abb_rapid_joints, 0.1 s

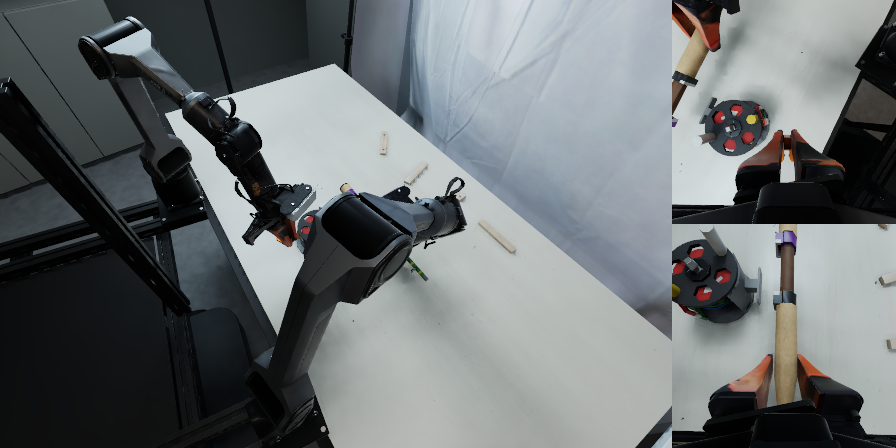R joints 11 116 -72 37 54 -103, 361 -124 62, 0 47 -88, 100 0 -1, 26. L joints -57 93 -58 -4 37 3, 149 -35 118, 15 -34 -93, -90 -43 1, 7. Camera 14 -423 688, 33 51 -79, 84 -54 1
T_ROB_R: MoveAbsJ [11.0,116.1,-72.4,37.3,54.1,-102.5], vmax, fine, tool0;
T_ROB_R: g_MoveTo 25.8;
T_ROB_L: MoveAbsJ [-57.0,92.9,-57.6,-4.4,37.5,2.6], vmax, fine, tool0;
T_ROB_L: g_MoveTo 7.3;

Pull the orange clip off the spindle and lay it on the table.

T_ROB_R: g_MoveTo 0.0;
T_ROB_L: MoveAbsJ [-59.6,93.0,-50.6,-10.1,27.7,14.3], vmax, fine, tool0;
T_ROB_L: g_MoveTo 0.0;
